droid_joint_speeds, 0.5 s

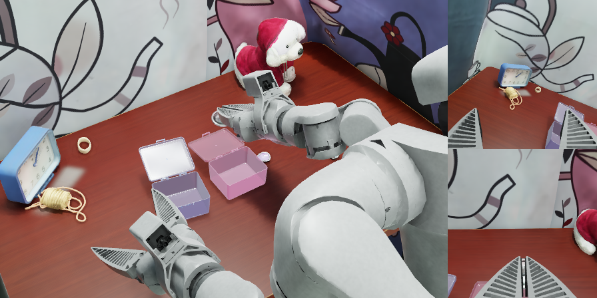R joints -77 -5 -23 -131 26 -56 -43, 442 -92 97, 87 -2 -48, -3 -100 -1, 4. L joints 141 -18 -9 -168 -18 31 -11, 218 257 181, 94 0 -35, 12 -94 33, 119. Base. Camera -455 547 1004, 60 -43 -68, -58 -81 0

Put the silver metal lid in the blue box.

[-0.10, 0.06, -0.20, -0.07, -0.17, 0.00, 0.02, 1.00, 0.00, 0.00, 0.00, 0.00, 0.00, 0.00, 0.00, 0.01, 0.000, 0.000, 0.000]
